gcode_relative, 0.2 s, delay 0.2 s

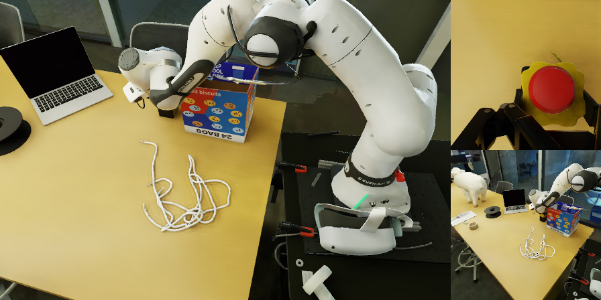R 671 -332 40, -7 -47 -88, -99 14 0, 65. Camera 339 521 839, 7 -62 -78, -99 -11 0

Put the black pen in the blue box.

G91 G1 X0.0 Y0.0 Z0.0 A-0.2 B0.2 C-0.2 S88.0
